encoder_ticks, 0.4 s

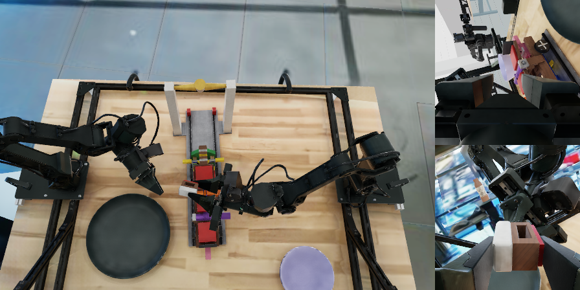R joints 19 107 52 56 31 22, -75 45 219, 22 98 0, 89 -20 -42, 37. L joints 22 72 27 10 57 -50, -64 147 163, -69 -66 -31, 33 10 -94, 38. Camera -307 -1 1037, 40 -1 -92, 1 -100 2
2259,3260,2637,2685,2404,2298,37,2300,2865,2354,2161,2694,1478,38

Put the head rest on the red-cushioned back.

2220,3219,2616,2656,2347,2333,0,2309,2861,2401,2037,2643,1600,38
